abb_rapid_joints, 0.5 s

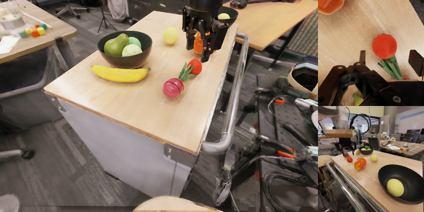R joints 12 -7 -4 -142 -2 134 -41, 454 58 67, -1 -1 -100, -75 66 0, 68. Camera 389 460 294, 27 -60 -75, -92 -40 -1
MoveAbsJ [11.5,-6.9,-4.1,-141.8,-2.0,134.3,-40.5], vmax, fine, tool0;
g_MoveTo 67.9;

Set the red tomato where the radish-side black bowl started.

MoveAbsJ [11.2,-7.8,-4.3,-142.5,-1.4,134.6,-41.8], vmax, fine, tool0;
g_MoveTo 68.1;
